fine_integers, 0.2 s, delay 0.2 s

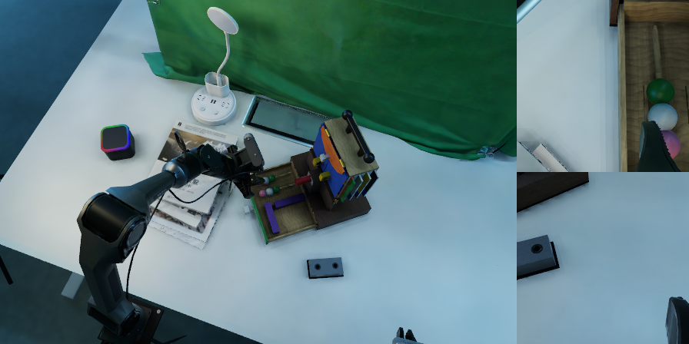R 165 -280 162, 80 8 -60, 10 -100 0, 11. L 432 134 71, 39 -48 -79, -77 -63 1, 29. Camera 31 -19 1020, 39 15 -91, 35 -94 0
16532,-28035,16228,-27696,-1364,-13854,1146,43196,13396,7102,24678,-11668,8444,2921

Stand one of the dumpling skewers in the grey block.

16527,-28032,16220,-27703,-1380,-13855,1134,43431,12763,4532,24812,-11655,8548,2925
